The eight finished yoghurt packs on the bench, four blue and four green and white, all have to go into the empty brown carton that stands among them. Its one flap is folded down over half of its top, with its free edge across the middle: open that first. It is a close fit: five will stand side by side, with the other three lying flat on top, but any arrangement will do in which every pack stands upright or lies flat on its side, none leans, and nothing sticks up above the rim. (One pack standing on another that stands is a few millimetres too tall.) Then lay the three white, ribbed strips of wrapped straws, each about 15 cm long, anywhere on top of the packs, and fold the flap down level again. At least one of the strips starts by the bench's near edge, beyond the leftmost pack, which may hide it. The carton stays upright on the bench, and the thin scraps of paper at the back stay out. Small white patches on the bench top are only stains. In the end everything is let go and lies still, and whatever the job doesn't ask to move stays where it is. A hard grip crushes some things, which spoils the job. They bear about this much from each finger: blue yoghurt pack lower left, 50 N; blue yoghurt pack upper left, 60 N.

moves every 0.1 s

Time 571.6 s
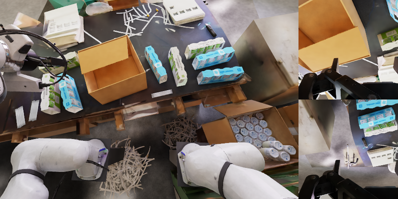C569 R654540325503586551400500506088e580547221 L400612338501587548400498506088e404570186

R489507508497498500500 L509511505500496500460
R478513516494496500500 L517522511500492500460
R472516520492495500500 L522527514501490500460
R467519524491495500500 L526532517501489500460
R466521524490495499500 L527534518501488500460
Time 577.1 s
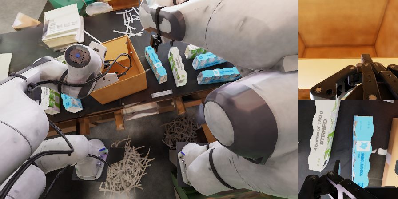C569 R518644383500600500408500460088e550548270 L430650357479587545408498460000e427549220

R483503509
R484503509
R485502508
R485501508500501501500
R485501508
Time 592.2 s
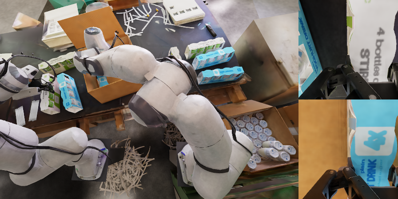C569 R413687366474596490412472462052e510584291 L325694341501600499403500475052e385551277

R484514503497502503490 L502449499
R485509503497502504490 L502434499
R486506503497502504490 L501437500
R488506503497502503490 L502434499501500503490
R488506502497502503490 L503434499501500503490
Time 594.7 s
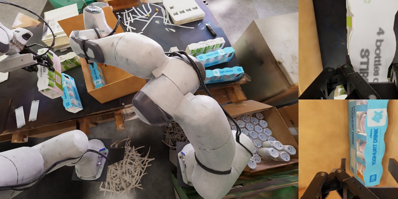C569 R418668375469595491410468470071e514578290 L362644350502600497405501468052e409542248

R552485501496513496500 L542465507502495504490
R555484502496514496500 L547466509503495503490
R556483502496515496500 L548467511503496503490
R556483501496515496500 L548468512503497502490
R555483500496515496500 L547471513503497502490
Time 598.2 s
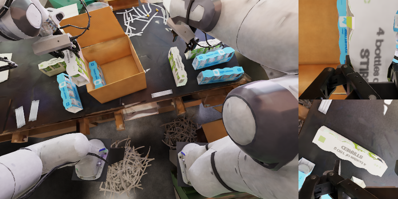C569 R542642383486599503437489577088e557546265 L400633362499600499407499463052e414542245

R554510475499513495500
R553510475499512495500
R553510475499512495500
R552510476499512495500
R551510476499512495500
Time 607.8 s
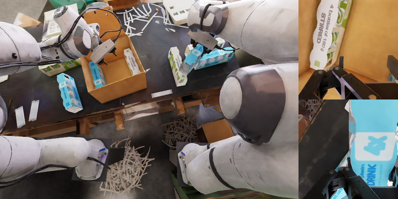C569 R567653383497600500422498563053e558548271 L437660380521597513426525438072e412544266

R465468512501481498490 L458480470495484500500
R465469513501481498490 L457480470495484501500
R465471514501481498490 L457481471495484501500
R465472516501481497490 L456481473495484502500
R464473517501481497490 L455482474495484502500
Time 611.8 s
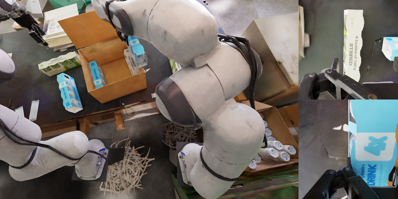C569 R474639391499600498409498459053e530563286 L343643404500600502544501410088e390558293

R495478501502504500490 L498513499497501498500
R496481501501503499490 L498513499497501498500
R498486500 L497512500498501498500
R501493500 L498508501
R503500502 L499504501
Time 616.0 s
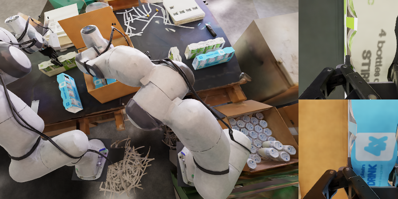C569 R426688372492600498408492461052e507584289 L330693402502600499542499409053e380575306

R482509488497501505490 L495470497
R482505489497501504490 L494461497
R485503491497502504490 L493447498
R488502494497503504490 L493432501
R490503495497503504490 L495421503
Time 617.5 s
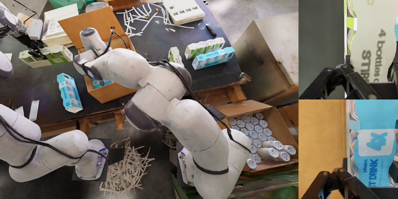C569 R421690370489599496408488463066e506585288 L333660391503600496514496401053e387558291

R502490499 L529452457503528502490
R504480499 L528452456503528502490
R509468498 L526453456503528503490
R514459496 L524453457504527504490
R517469494497500498500 L517459467504520504490
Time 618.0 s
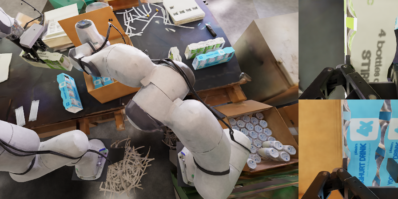C569 R419680372486599498408486462067e507583288 L342652378505600496482496402053e393550279

R528474498497503497500 L516460469504519504490
R537479503497506496500 L515461470504520505490
R540487504497506496500 L513463474503518505490
R548488506497508495500 L515462473503519505490
R553489505497510495500 L517461472503521505490
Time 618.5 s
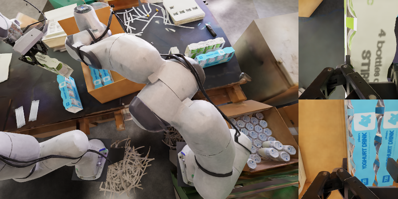C569 R424666375484599499406484469067e512577287 L349647368505600496457498410053e398545268

R550493502496509495500 L514463476503518505490
R553492502496509495500 L517462476503519505490
R555491502496510495500 L520462477504521505490
R549494501496509495500 L518465481504519505490
R551492501496510496500 L522465482504518506490
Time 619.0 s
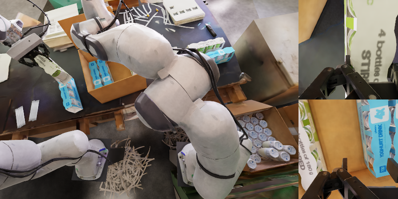C569 R435659380485599500403486479067e516572286 L355643362505600496438500422053e403543260

R553491502496511496500 L526465483504518506490
R549494500496510496500 L523467486503515505490
R551493501496510496500 L529467488503514505490
R553491501496511496500 L533468491503513505490
R556490502496512496500 L538469494504514505490
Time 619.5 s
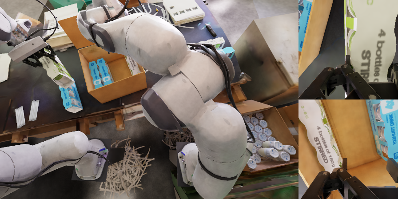C569 R448651386486599501401486494067e521567285 L367640358504600495423500436053e407542252

R550494499496510496500 L532470495504511505490
R552495499496510496500 L534472498504511505490
R555497499496511496500 L537473501505511505490
R559497500496513496500 L541474504505512504490
R564499499495513496521 L545474506505513504490
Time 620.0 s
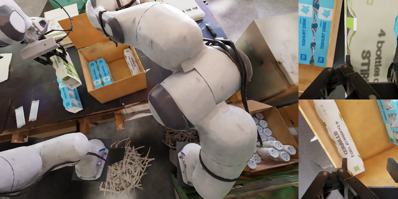C569 R462644391487599502401487508067e526563284 L382640359502600494415499448053e409542249

R566500497495513496521 L547474507505513503490
R566502496495513496521 L546474508505513503490
R566505494496513496507 L537474506505511503490
R566508492496513496500 L528474505505508503490
R565510491496513496500 L520474504505506502490
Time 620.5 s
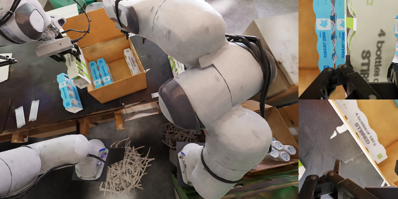C569 R480641395488599503404488525088e532559282 L398640361501600494408499460052e411542249

R566512491496513496500 L511473503505504502490
R566513491496513496500 L505473503506503502490
R566513491497513496500 L502473502505502502490
R566513491497513496500 L501473502505501502490
R565513491498513496500 L501473502505500502490
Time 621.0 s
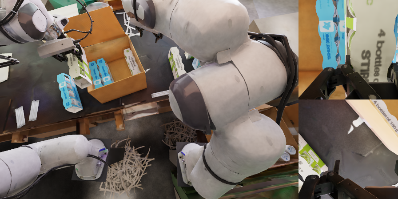C569 R499641397489599502409489541088e538556281 L400639361501600494407499463052e411542248

R565513491498512496500 L501473502505500502490
R565513491498512496500 L500475502505500502490
R565513490497512495500 L500481500504500502490
R565513490497512495500 L499490499
R565514490497512495500 L498499499
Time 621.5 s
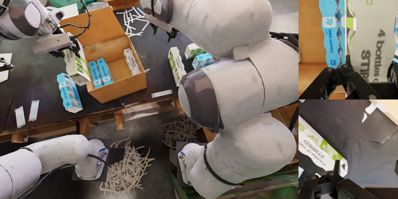C569 R517641399490599503417490555088e542554280 L401632362499600500407499464052e413542244

R565514490497512495500 L497505500
R565513489497512495500 L497507501
R564513489497513495500 L498506501
R564513489497513495500 L500504503
R563513488497512495500 L500503504
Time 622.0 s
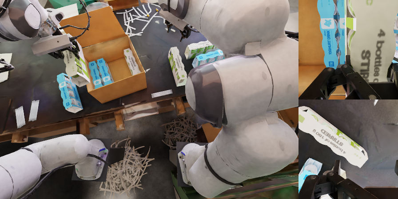C569 R536642402492600503427492568088e546554281 L400633361499600499407499463052e413542243

R563513488497512495500 L500502505
R563513488497512495500 L500502505
R563513489497512495500 L500502504
R563513489497512496500 L500501503
R563514490497512496500 L500500502
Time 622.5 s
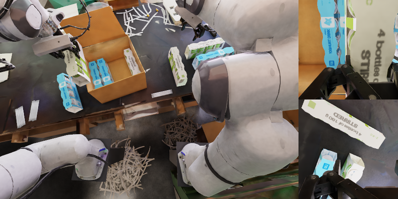C569 R555641403494600504439493579088e550554282 L400633361499600499407499463052e413542244

R562515490496513496500
R561517491496513496500
R560518493496513496500 L500498501
R559518494495513496500 L500498501
R559517497495513496500
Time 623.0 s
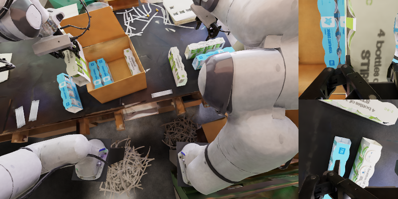C569 R575642403496600505452494588088e553554284 L400633362499600500407499463052e413542244

R557516498496513497500
R552515498495512498500
R543515496495510498500
R537514495495508498500
R532513494495507498500
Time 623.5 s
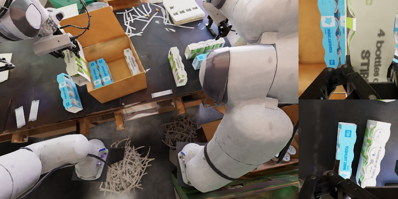C569 R589643405498600506463494593088e555557288 L400633362499600500407499463052e413542244

R528513493495506498500
R526513492495505499500
R524513491495505499500
R523513490495504499500
R522513490494504499500
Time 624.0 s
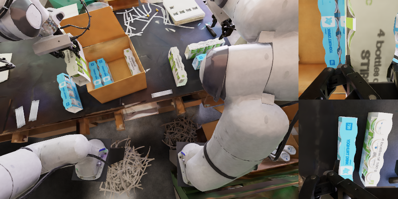C569 R594643406499600506468494594088e556558290 L400633362499600500407499463052e413542244

R522513490494504499500
R522513490495504499500
R519513490495503499500
R516513489495503499500
R513513489495502499500
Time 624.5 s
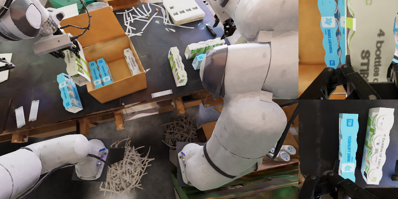C569 R597643406499600505470495595088e557559291 L400633362499600499407499463052e413542244

R512512489495502499500
R512512489495502499500
R512512489495502499500
R511511491496501499500
R508508494
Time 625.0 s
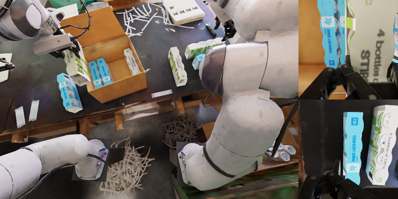C569 R599645404500600502471498596088e557560292 L400633362499600499407499463052e413542244

R504504497
R501500498
R500498499
R500498499
R500498499
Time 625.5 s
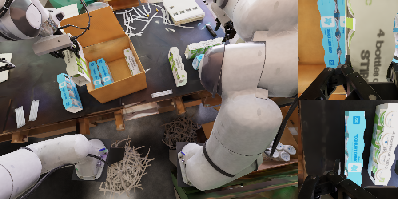C569 R600646404500600501472499596088e556561293 L400633362499600499407499463052e413542244

hold
hold
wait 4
R508512500 L513506505
R516524501 L526512510500500498490
R520532502 L533515513
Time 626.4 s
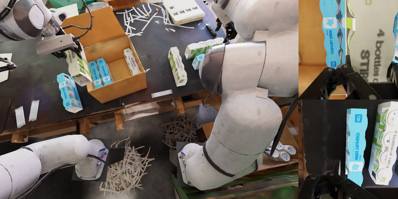C569 R602648403500600500471500596088e557561294 L403634362499600499407499463052e412542245

R523542505501502500500 L540518518501500497490
R522548509 L543519521502500496490
R521551510 L545519522503500495490
R517553509 L547519522503499494490
R513554509 L548519521503499494490
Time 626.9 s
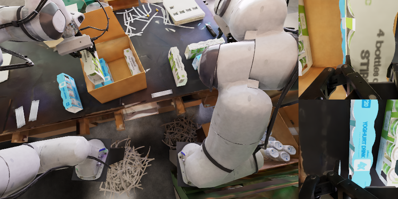C569 R611663404501600499472501596088e559567300 L418641368501600500407501464052e412542252

R509554508 L547519520502499494490
R504554507 L547519520502499494490
R501554505 L547518520502499494490
R498554504 L547518520502499494490
R498550504 L546522519502498493490
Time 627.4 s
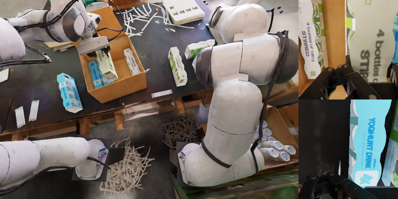C569 R613681405501600499472501596088e559574306 L434648375504600501407504464052e413543261

R498547503 L545525519502498493490
R499543503 L542528517502498493490
R499532503 L534535514502499494490
R499522503 L526540510501499495490
R499515503 L520544508501498496490
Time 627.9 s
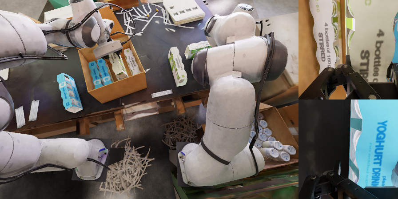C569 R613693405501600499471502596088e559578309 L445659380508600503407508464052e413546271

R498509503502501501460 L512546504501498497490
R498507503502501501460 L507548502
R499507503502501501460 L503548499
R499507503502501501460 L502549497
R499508500502501501460 L502548497
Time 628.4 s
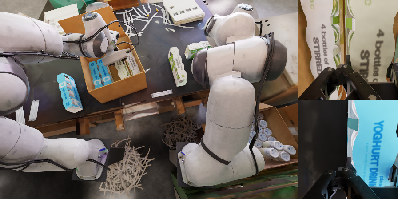C569 R613693405501600499471501596055e559579309 L449679382510599502407510464052e413551284

R499509501502501501460 L502548497
R499509501502501501460 L501535497
R499497501502501501460 L506523498
R499485501 L510513500
R499470501 L512504502
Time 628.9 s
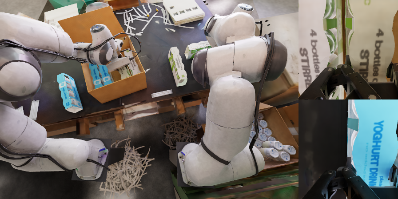C569 R613693405501600500472501596055e559579309 L450691382510599502407510463052e413555291

R499455500 L514501503
R499441500 L513502503
R499442500 L509503502
R497438499 L508502502
R496437498 L508502501
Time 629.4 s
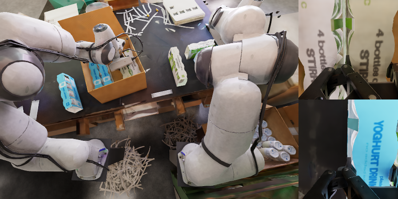C569 R613681406498600501472498596055e560574306 L453691383509600502407509464052e415556292

R495435498 L507502501
R496444498 L507502501
R488445498500498498490 L507502501
R481447498500495497490 L507502501
R481454498500495497490 L507502501
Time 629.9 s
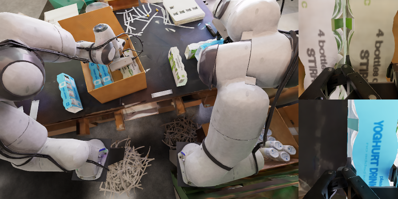C569 R609666406498600501467498594055e559568301 L453691383509600503408509463052e415556292

R472458498500490497490 L504502500501500499515
R465462497500485497490 L501502499501500499515
R468467496500485498490 L500502498500500499515
R463470495501483498490 L498497496500500499510
R460472493501481499490 L498491496
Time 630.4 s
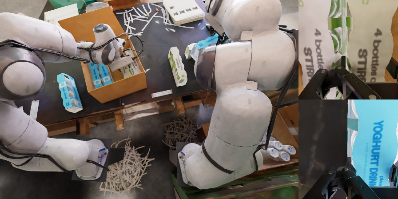C569 R597659407499600500451500587055e556565298 L453691384510599504408510463066e415556292

R462473492501482499490 L498489495
R459473491501482499490 L495474494
R457472491501482499490 L493460493
R467474491502486499490 L493461491
R466474491502485499490 L488456486
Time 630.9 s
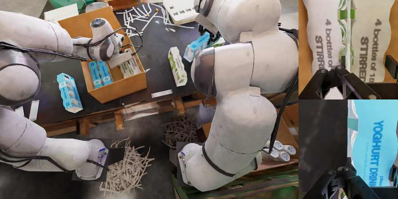C569 R582656407499600499434500575055e552562294 L454683387510599507408512462066e414553288

R465474491502484499490 L481457479497501500500
R472476492502487499490 L477470475495502500500
R470475493502486499490 L466474471495502501500
R468475493502485499490 L458478467494502501500
R471475493502486499490 L458483466494502501500
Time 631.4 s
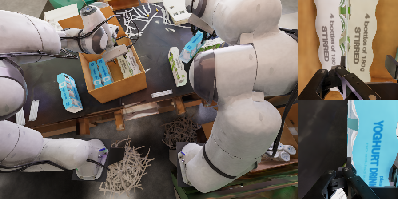C569 R571654406498600500421499562055e551560291 L449669386510599508409512461066e414549279

R467474492501485499490 L454483463494502502500
R465473492501484499490 L452481461495502502500
R470474492502486499490 L458485462495502501500
R468473494502486499490 L456483461495501501500
R466473494502484498490 L454482460495501501500
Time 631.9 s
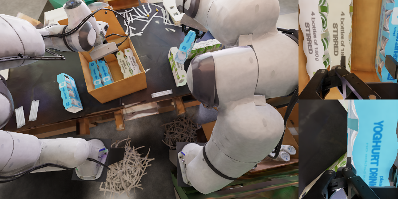C569 R558651406498600499411499546055e549559289 L437662382508599507409510460066e412546271

R471474494502486498490 L459485462495501501500
R468473494502485498490 L457483462495502500500
R466472495502484499490 L456482460495502500500
R472473496502486499490 L461486462495502500500
R469471497502485498490 L459485461495502500500
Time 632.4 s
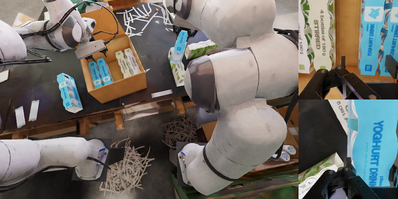C569 R547649405497600499405498531055e547558287 L425654378505600506409507460066e411544263

R466470498502484498490 L458484459495502500500
R472472498502487498490 L465489462495502499500
R468471499503485498490 L463489460496501500500
R465471499503483498490 L461490458496501500500
R459469499503480498490 L457491454495502500522
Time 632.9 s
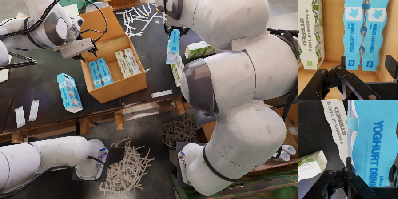C569 R533646404497600498401497510055e544558287 L413647372504600505409506458067e411542254

R455468498502479498490 L453491451495502500522
R453468499502479498490 L451494448495502500521
R454469500503479497490 L452496447496502501508
R455471501503479497490 L453500445496502501500
R456474502503479497490 L455503443496502502500
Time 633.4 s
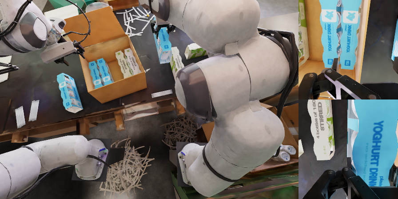C569 R515640402496600498402496483055e541558286 L397643363503600504410505457088e411542245

R455477501503480497490 L456505442495503502500
R455479500503482497490 L457507441495503501500
R455480499503484497490 L458508442495503501500
R455480497503490496490 L459508442496502501500
R455480495503494496490 L460509441496502501500
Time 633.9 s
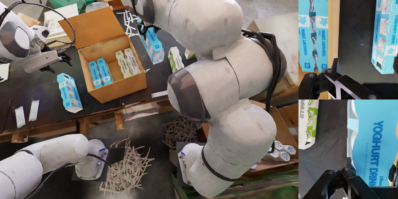C569 R497638398496600497407495463055e536560286 L381643351501600503410502456088e411543237

R455481494503497497490 L462508441496503501500
R458482493504500497490 L465508443496503500500
R463483494504502497490 L470508447496503500500
R469483495504503497490 L476508452496503500500
R475484496503503497490 L482508456496503499500
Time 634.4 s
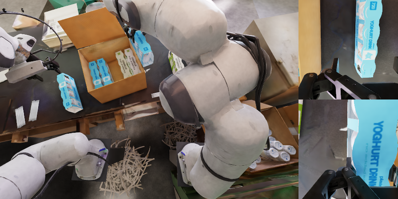C569 R483637394497600497409496460055e532562286 L369644341499600502411500455088e412544232

R481484498503503497490 L486507460496503499500
R485484500503503497490 L489507463496503499500
R489484502504503497490 L493506467496503499500
R490484502504503497490 L496506469496503499500
R490483502504503497490 L497507469496504499500
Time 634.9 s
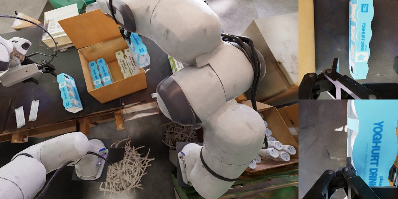C569 R477638392497600496409496460055e531562285 L364644337498600502411499454088e413544230

R489483501504503497490 L497507469497504499500
R488483501504503497490 L497507469497503498500
R488484501504503497490 L496506469497503498500
R490484502504503497490 L498506470497503499500
R493484503503503498490 L499506472497504499500
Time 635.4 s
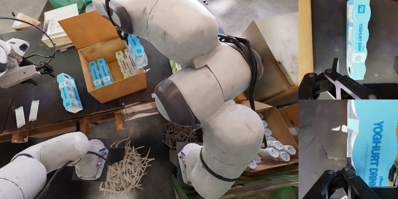C569 R474637391497600497409496460055e530562285 L363644336498600502411499454088e413544229

R496484504503503498490 L501506473497504499500
R497484504503503498490 L502506474497504498500
R497484504504503498490 L502506474497503498500
R497484504504503498490 L502507474497503498500
R497486503503502498490 L501505477497503499500
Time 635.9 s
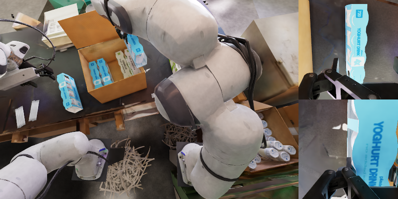C569 R474635392498600499408498461055e529563285 L363645332499600500410499456088e413545228

R498490501 L501503484
R499495500 L501500492
L501499498
hold
R501502499 L499500503
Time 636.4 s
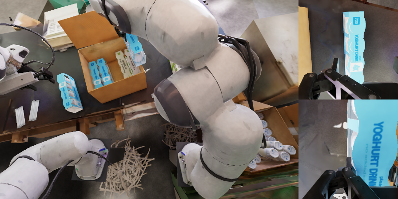C569 R473633392499600500408499462055e529563285 L363645328499600499409499458088e415546225

L499501503
L499501503
L499501503
L499501503
L499501503
L499501503
L499501503
L499501503
L499501503
L500501503
L500500502
hold
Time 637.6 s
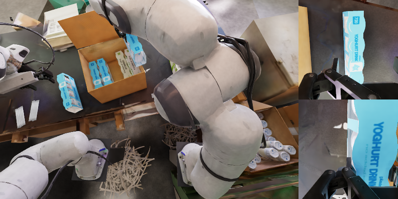C569 R474634392499600500408499462055e529563285 L363646329499600498409498458088e415545226

hold
hold
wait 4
R486500494 L498512507
R473502488 L495524515501499500500
R466503485 L493531520
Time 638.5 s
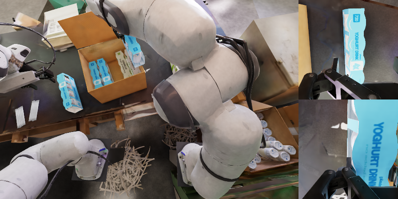C569 R471634391499600500408499461055e529563285 L363647330499600499409498458088e414545227

R459504483 L492541524500498499500
R457505484 L492545525
R457506486 L492546527500497499500
R456507489 L493547524500496499500
R455508491 L494548520501496498500
